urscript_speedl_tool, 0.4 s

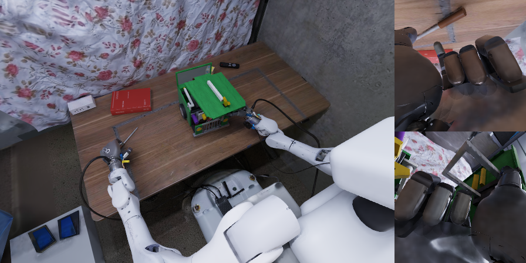R 110 705 537, -84 -17 -52, 51 8 -85, 63, tips -72 -125 233, -71 -203 233, -25 -142 141, -5 -144 132, 11 -151 128. L -369 895 440, 5 90 43, -87 -17 46, 31, tips -71 144 216, -72 187 220, -35 149 126, -22 154 116, -3 163 109. Camera 963, 0 86 51, 100 0 0

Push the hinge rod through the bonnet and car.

speedl(in_tool([0.000, 0.000, 0.000, 0.00, 0.00, 0.00]), a=5) # right
rq_move(199) # right
set_thumb([0.000, 0.000, 0.000]) # right
set_index([0.000, 0.000, 0.000]) # right
set_middle([0.000, 0.000, 0.000]) # right
set_ring([0.000, 0.000, 0.000]) # right
set_little([0.000, 0.000, 0.000]) # right
speedl(in_tool([0.055, 0.053, 0.019, -0.10, 0.22, -0.03]), a=5) # left
rq_move(174) # left
set_thumb([0.000, 0.000, 0.000]) # left
set_index([0.000, 0.000, 0.000]) # left
set_middle([0.000, 0.000, 0.000]) # left
set_ring([0.000, 0.000, 0.000]) # left
set_little([0.000, 0.000, 0.000]) # left
